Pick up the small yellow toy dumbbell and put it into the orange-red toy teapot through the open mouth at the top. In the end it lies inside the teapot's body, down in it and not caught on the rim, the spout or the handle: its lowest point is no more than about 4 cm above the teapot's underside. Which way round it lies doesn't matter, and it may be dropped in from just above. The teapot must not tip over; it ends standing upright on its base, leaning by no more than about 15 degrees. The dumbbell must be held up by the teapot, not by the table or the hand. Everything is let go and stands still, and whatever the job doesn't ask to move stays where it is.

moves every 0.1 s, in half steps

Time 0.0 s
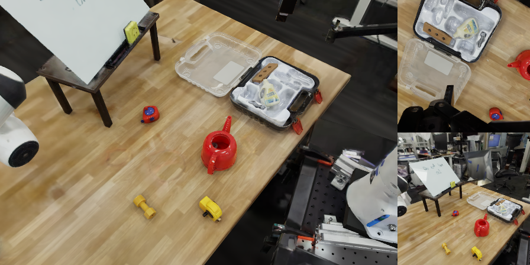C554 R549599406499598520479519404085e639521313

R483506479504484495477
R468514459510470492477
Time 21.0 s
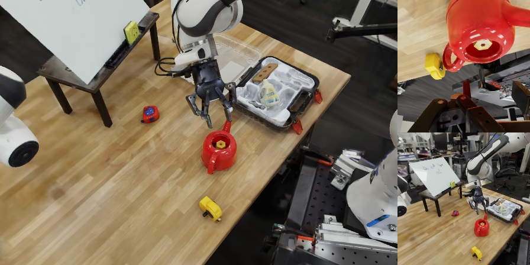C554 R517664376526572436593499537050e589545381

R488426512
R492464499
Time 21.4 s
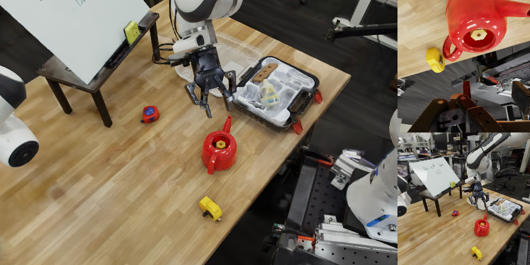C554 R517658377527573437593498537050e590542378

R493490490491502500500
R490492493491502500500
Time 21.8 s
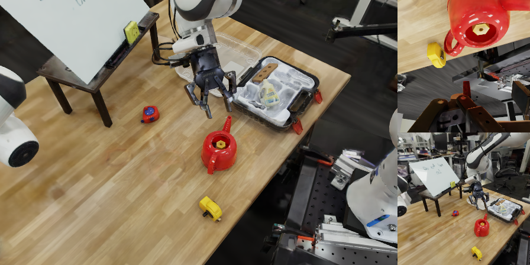C554 R516657376526571435593500537050e590543379

R493498501
R497500503
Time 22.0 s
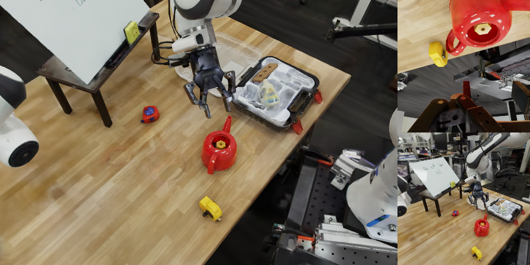C554 R516657376526570434593500537050e590544380

hold
hold
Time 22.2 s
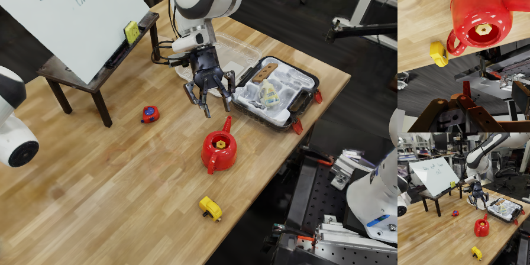C554 R515657376525570433593501536050e590544380

hold
hold
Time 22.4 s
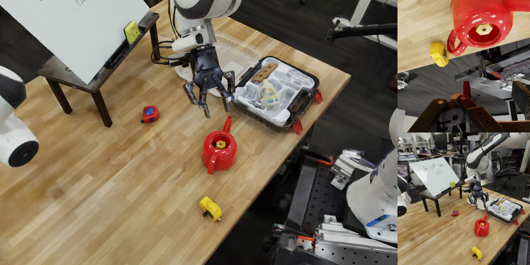C554 R515657376525570433593501536050e590544380

hold
hold
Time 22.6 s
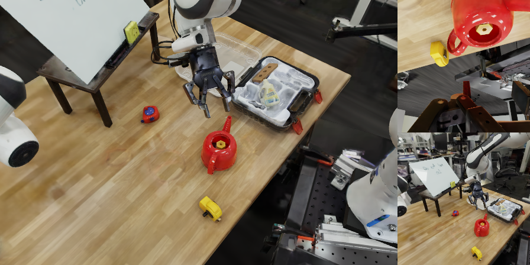C554 R515657376525570433593501537050e590544380

hold
hold
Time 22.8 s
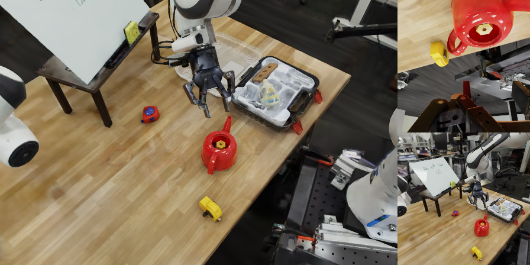C554 R515657376525570433593501537050e590544380

hold
hold
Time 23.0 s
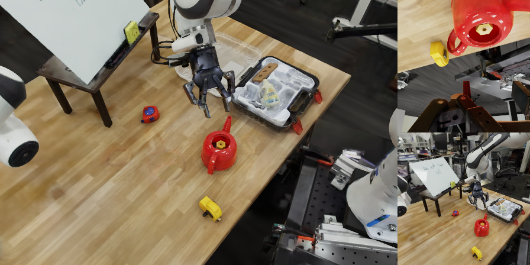C554 R515657376525570433593501537050e590544380

hold
hold
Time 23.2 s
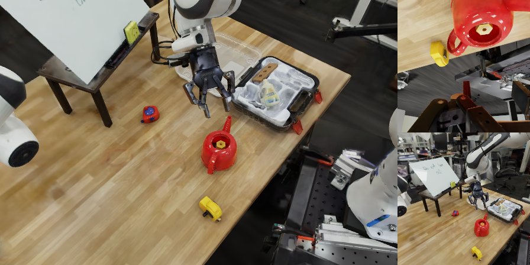C554 R515657376525570433593501537050e590544380

hold
hold
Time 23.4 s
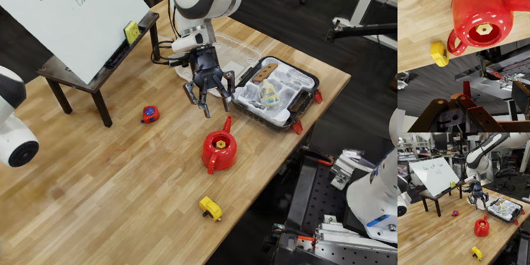C554 R515657376525570433593501536050e590544380

done
